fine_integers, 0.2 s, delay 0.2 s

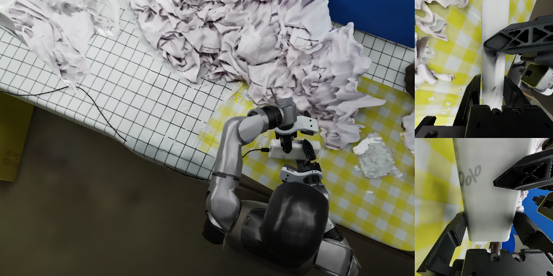R 276 -33 66, 80 43 -42, 41 13 90, 72. L 265 13 81, -31 -36 -88, -85 -31 43, 32. Camera -27 161 1154, 20 8 -98, 39 -92 0
27583,-3289,6604,12534,19159,12775,7172,26519,1307,8073,22109,-14513,-832,3153

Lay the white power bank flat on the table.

27583,-3290,6604,12516,19178,12779,8219,26521,1309,8076,22106,-14515,-833,0
